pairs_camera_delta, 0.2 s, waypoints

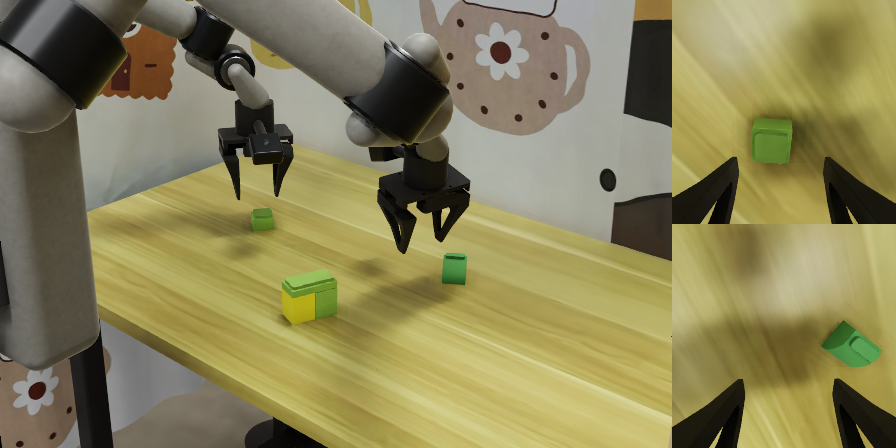R 112 19 1397, -1 84 54, 88 -25 41, 55. L -117 -50 1577, 1 93 36, -97 9 -22, 54. Camera 685, 0 -91 -42

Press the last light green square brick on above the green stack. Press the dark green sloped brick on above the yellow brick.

R: position x=+11 y=-2 z=+9 rotation rx=+0.2 ry=+7.8 rz=+5.6 grip=+1 | L: position x=+3 y=+2 z=+11 rotation rx=+3.6 ry=+0.7 rz=+0.8 grip=+1
